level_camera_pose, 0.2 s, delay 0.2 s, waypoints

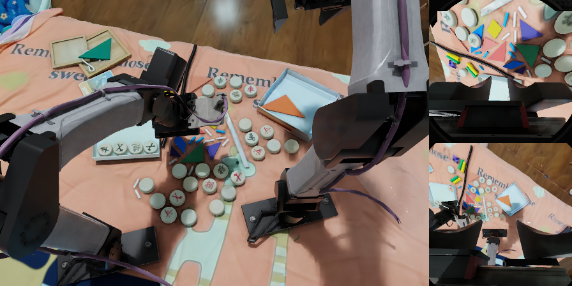R 156 397 449, -9 89 45, 98 -1 22, 87. L -97 644 372, 29 90 31, 6 31 -95, 40. Camera 716, 0 90 44, 100 0 0
R539599362491589545598499522087 L476661343529590531506531405040

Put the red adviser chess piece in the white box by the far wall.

L488659333529591530515527405039
